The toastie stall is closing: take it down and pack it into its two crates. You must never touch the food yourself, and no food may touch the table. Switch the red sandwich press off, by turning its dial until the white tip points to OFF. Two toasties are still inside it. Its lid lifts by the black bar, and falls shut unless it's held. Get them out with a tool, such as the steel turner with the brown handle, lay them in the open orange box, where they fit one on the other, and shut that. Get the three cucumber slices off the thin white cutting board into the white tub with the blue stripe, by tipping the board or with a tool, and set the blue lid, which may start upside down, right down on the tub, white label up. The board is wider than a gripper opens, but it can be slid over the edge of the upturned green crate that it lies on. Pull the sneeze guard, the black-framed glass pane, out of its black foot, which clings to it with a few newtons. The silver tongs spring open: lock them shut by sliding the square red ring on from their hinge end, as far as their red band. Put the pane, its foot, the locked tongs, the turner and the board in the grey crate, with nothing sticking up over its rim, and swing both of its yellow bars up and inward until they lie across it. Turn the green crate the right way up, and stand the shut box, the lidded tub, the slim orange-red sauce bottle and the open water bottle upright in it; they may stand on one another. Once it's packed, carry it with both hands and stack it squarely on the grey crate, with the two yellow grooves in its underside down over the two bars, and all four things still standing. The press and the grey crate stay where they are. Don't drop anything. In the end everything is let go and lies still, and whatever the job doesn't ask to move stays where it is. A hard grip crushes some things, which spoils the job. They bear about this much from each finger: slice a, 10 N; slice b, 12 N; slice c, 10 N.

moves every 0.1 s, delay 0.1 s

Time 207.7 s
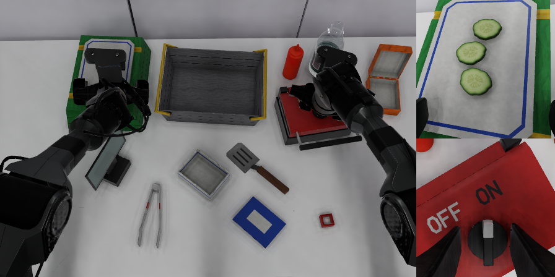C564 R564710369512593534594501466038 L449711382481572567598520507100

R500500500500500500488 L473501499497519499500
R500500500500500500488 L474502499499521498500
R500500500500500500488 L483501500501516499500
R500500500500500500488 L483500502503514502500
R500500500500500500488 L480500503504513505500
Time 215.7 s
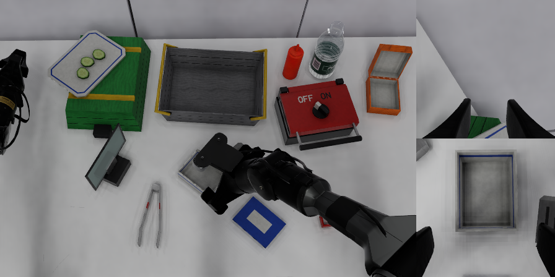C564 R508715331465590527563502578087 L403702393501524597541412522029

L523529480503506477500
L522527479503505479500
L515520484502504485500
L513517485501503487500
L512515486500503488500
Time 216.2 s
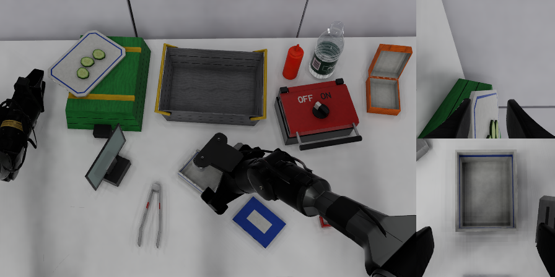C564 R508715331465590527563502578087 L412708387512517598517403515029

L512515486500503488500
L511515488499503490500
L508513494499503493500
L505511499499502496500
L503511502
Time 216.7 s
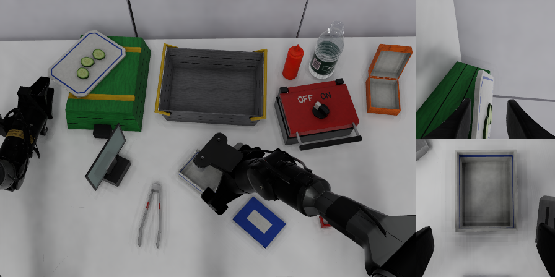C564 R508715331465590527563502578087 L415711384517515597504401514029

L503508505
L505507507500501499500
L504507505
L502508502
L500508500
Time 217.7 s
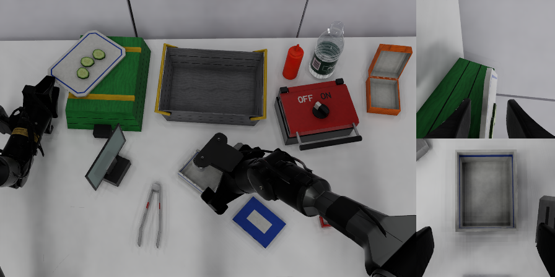C564 R508715331465590527563502578087 L417713386518514597502401514029

L499502500
hold
hold
hold
hold
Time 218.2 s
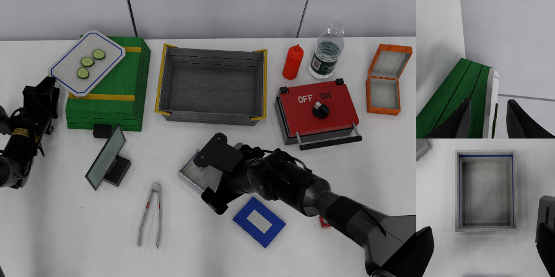C564 R508715331465590527563502578087 L417713386518515597503401514029

R498511503 L501500505
R496520505 L501501509
R495518505 L502501508
R495516504 L502502508
R495514504 L502502508
R494513504 L502502508
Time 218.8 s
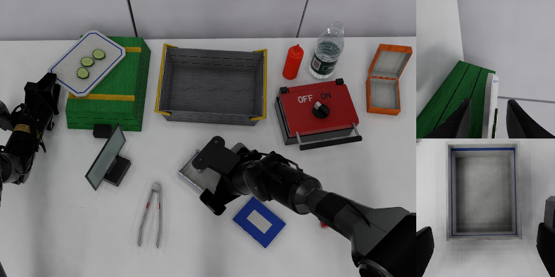C564 R508723332466590527563501578087 L417714389518514597504401514029

R494510504 L502502507
R494507504 L502502504
R494505504 L501502502
R493504505
R493504505
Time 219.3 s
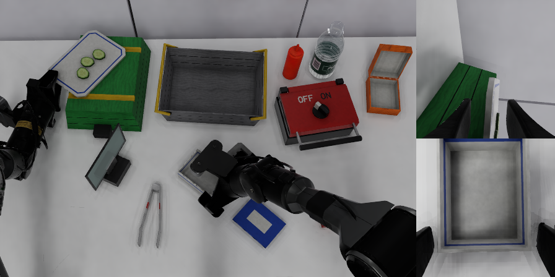C564 R507728332466591526563501578087 L417714391518514597504401514029

R493504505
R494501505
R495498504
R495496504
R495495503
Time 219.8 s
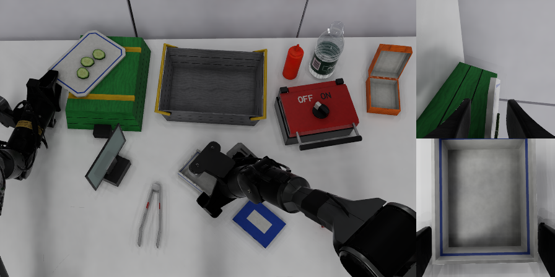C564 R506730333466591526563501578087 L418714391518515597503401514029

R496495503
R496496503
R497496503
R498497502
R499498501
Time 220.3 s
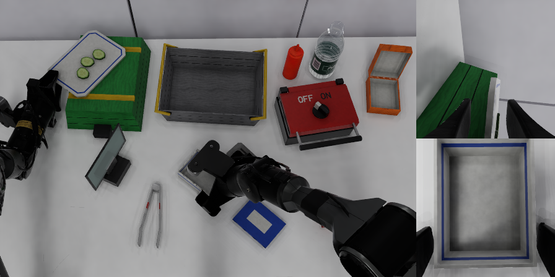C564 R505729334465590527563501578087 L418714391518515597503401514029

hold
hold
R500500500501500500460 L500500500500500500471
R500500500501500500460 L500499500500500500471
R500500500500500500460 L500499500500500500486
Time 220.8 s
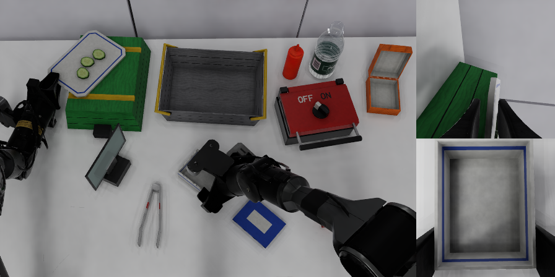C564 R505729334465590527563501578068 L418714391518514597503401514006

R501500499500500500460 L500501499499500500494
R501500499500500500460 L500501499499500500494
R501500499500500500460 L500501499499500500494
L500497499
L500493499
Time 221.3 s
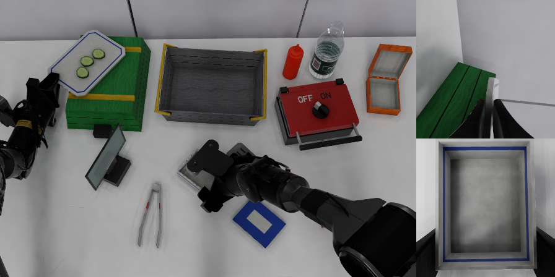C564 R505729334465590527563501578068 L418713391518514597503401514006

L501491499
L501492498
L501494497
L501494497
L501494497
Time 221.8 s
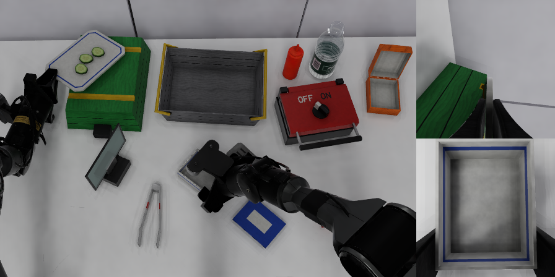C564 R505729334465589527563501578068 L417710391517514597502401514005

L501494498
L501495498
L501496498
L501496498
L501496498
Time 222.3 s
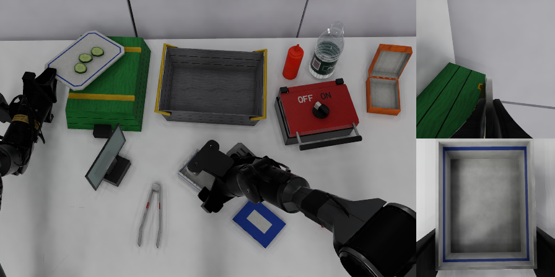C564 R505729334465589527563501578068 L417709391517516597502401515005

L501496498
L501497499
L500497499
L500498500
hold
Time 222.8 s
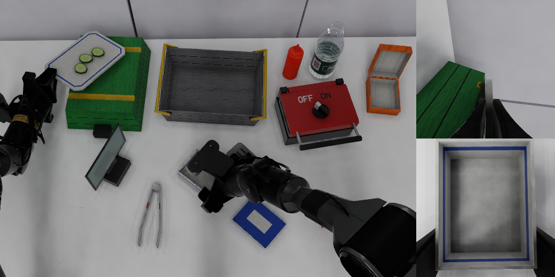C564 R505729334465589527563501578068 L418709391517516597503401516005

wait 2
R502482500 L502487499
R505464500500498500490 L503476498
R516451500500494499490 L511463492501502500495
R527445503501491499490 L519455487502504499495
R539448504501487500490 L528453482502506499495
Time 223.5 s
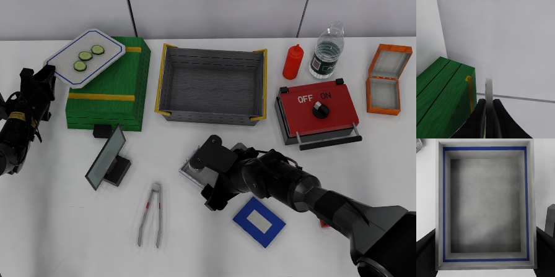C564 R509716333464590525558501582068 L420700388519516597504401515005

R545453504500484500490 L533455480502507499495
R545464502500483500490 L532462481501506499495
R543474501500484499490 L530469482501506499495
R539479501500485499490 L527474484500505499495
R540484501500485499490 L527478483500505499495
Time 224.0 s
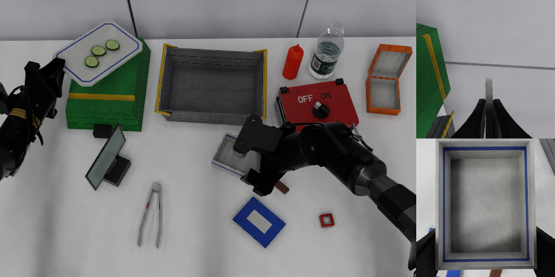C564 R527701334459590517539501592068 L432684380528514595506401513005

R541487501500484500490 L529479482500505499495
R540488501500484500490 L529481482501506499495
R540495501500484501490 L530484481501506499495
R540502501500484501490 L531486480501506499495
R539507501500485500490 L531488481501506499495
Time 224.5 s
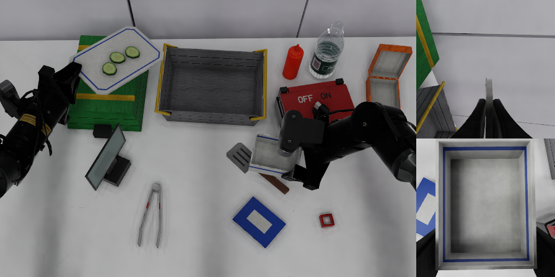C564 R544698334456590509518499598068 L444678371536514592507401512005

R525506501499490500490 L533489480501507499495
R512505500498495500490 L534489478501507499495
R503502500 L530490480501506499495
L531490480501506500495
L533490479501506500495
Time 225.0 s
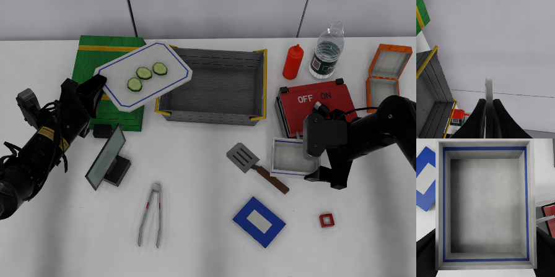C564 R550700334456590505510499600068 L457674362546514588509401511005

L529490481501505500495
L529490481502505499495
L530489480502505499495
L528490482501504499495
L529491481501505499495
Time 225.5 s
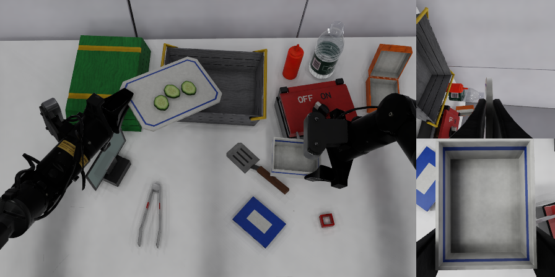C564 R550700334456590504510500600068 L470671352554514583511401509005

L531491480501505499495
L528493482501505499495
L529497482501505499495
L530502480501505499495
L527503482501504499495
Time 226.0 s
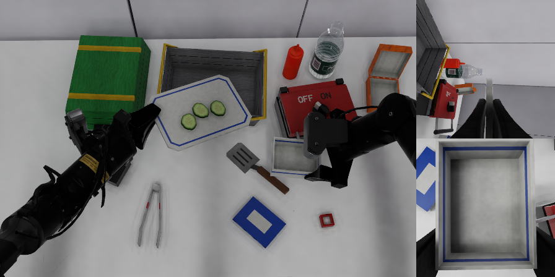C564 R550700335456590504510501600068 L483671343562514577513401507005

L527508483501504499495
L528511483502504498495
L525511485502504498495
L524515486502504498495
L522515488501503498495
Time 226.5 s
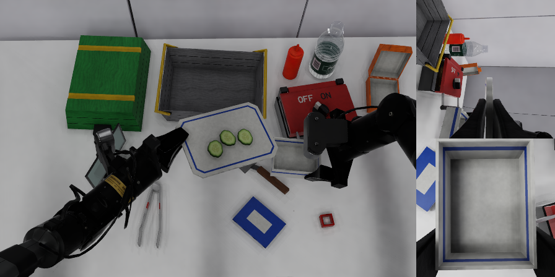C564 R550700335456590504510501600068 L494677335567514573514401506005

L520514490501503498495
L516512492502502498495
L510506496
L506506499
L504507500
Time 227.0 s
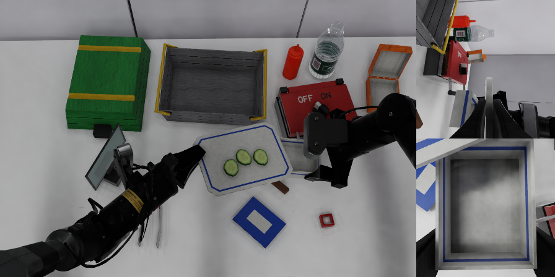C564 R550700335456590504510501600068 L500682331570513570514401505005

L504508500501500498495
L504508500
L503506501
L504506500
L504506500
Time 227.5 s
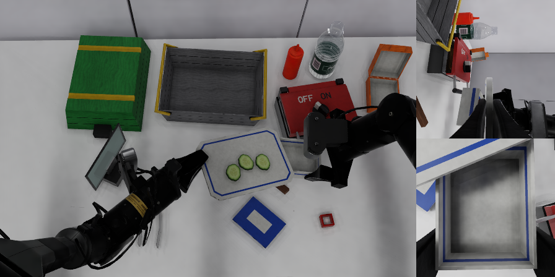C564 R550700335456590504510501600068 L501686330571513569514401504005

L503505501
L501502502
hold
L501499502
L500499502
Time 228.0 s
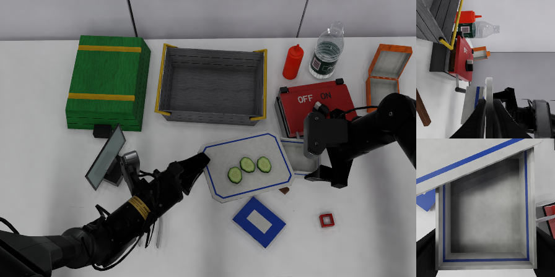C564 R550700335456590504510501600068 L502688330571513569514401504005

hold
hold
hold
hold
hold
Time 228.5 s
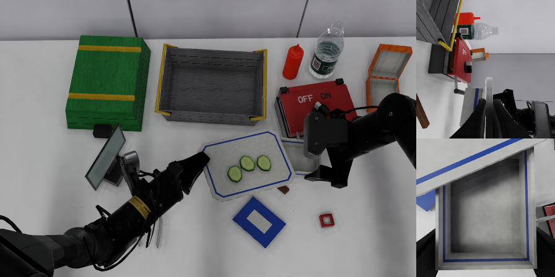C564 R550700335456590504510501600068 L501688330571512570513401504005

L502491502498501505495
L503483504496501511495
L504479505495500513495
L505481503495500513495
L505486501496501511495
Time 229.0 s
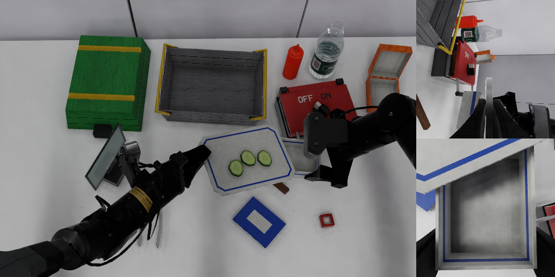C564 R550700334456590504510501600068 L502682332568522570524403508005

L504489500496501510495
L504489500497501508495
L504488501497500508495
L504488501498500508495
L503488501498499508495
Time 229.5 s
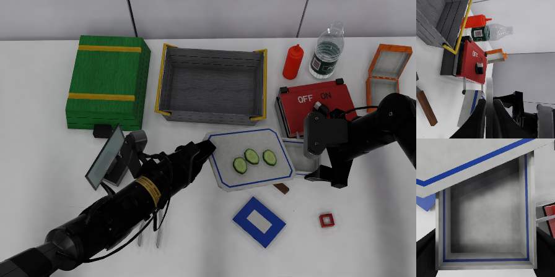C564 R550700334456590504510501600068 L504679332565534568536407512005

L503487501498499508495
L503487501499499508495
L503487502498498508495
L503487502498498508495
L504484503497499510495
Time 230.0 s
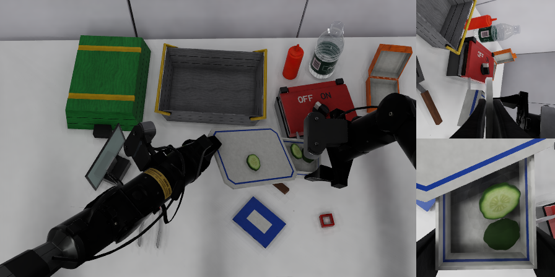C564 R550700334456590504510501600068 L506676332560543567546412515005

L505482503496501511495
L504485502497501508495
L501492500498501505495
L499497499
L498499499
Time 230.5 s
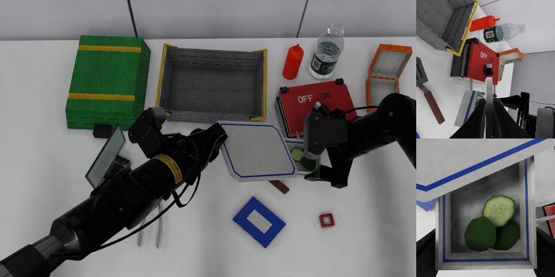C564 R550700334456590504510501600068 L508672333557550565554417517005

L499497500
L499496500
L499497500
L499498500
L499498500
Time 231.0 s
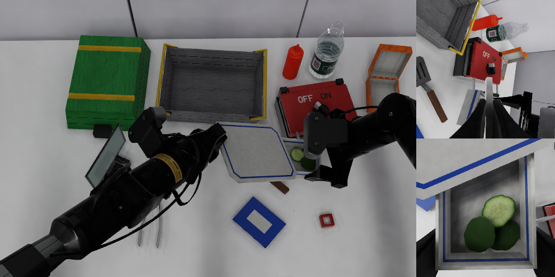C564 R550700334456590504510501600068 L508672333556551565555418517005

L499498500
L499498500
hold
hold
hold
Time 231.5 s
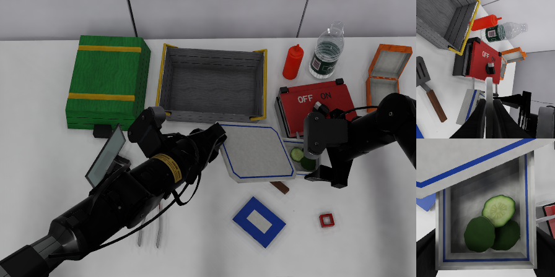C564 R550700334456590504510501600068 L508671333556551565555418517005

hold
L494487503499499501495
L487474505497498503495
R505492498 L476475510493500507495
R511484497500501500490 L466484515490502510495
R511482497 L470495512490503510495
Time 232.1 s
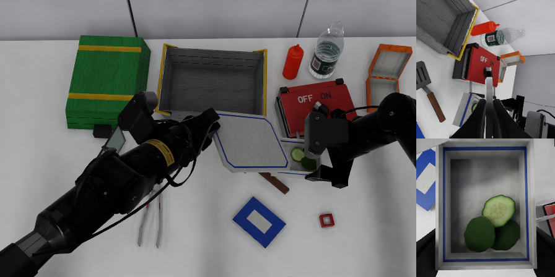C564 R551699334455589503510502599068 L501663336553557563559422522005

R514486492501506500490 L484511517491506506495
R518492487501511500490 L495525525491507503495
R521497483500515499490 L501534531492508502495
R521502483500517499490 L500533535494508500495
R521504484501517499490 L499529536496507498495
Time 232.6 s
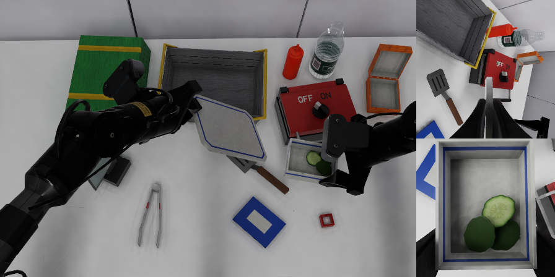C564 R558695329455589508524503597068 L497669347555566552564427524005

R521506484502517499490 L499526537498507496495
R514504490502512499490 L499518524499505497495
R514504492502513499490 L500518524499505497495
R515505491502514499490 L500519528500505496495
R518507489502517499490 L501522534500506495495
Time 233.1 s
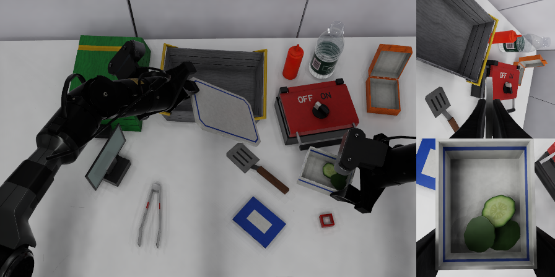C564 R564698323458589516542503591068 L497676360562562548563424518005

R519509490502518499490 L500525537501505495495
R519510492502518499490 L500525537501505494495
R519510494502518500490 L501524537502505494495
R519511497502518500490 L502524536502505494495
R518512499501518500490 L502525535503504494495
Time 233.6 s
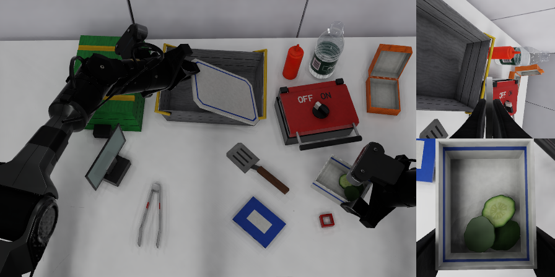C564 R572702319464590526562502579068 L496685378568556548558419511005

R518513501502518499490 L503526533503504494495
R518514503502518499490 L501528531503504494495
R518516506502518499490 L500530530504504493495
R518516507502519499490 L498531530504504493495
R512512506501513500490 L499521519503503495495
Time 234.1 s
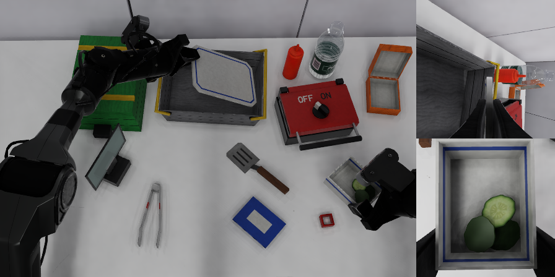C564 R578708319471589534578501562068 L496697393573547549552415503005

R515518508501516500490 L500511507500503497495
R518524512501520500490 L501502499499502498495
R522530514501524499490 L503499496499502498495
R522529514501524499490 L503501495498502498495
R518522511501519499490 L503501495498502498495
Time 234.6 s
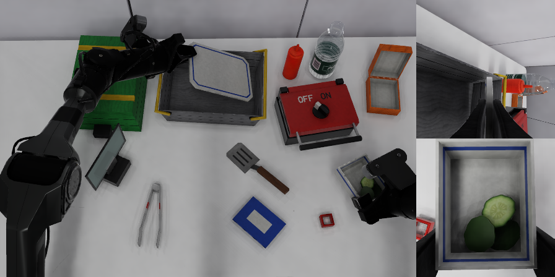C564 R585717323481589540592502540068 L495699396574545550551414502005

R513519507501512499490 L502501496
R508518504500508499490 L501502498
R506518502500505499490 L500502499
R505516501500503498490
R505513500
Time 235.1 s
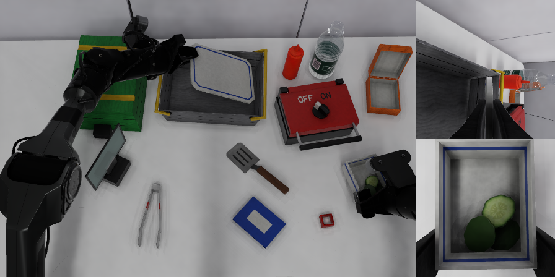C564 R588724326485589543596503527068 L496699395575545548550413502005

R504509499
R503509498
R503510497
R503511497
R503511497
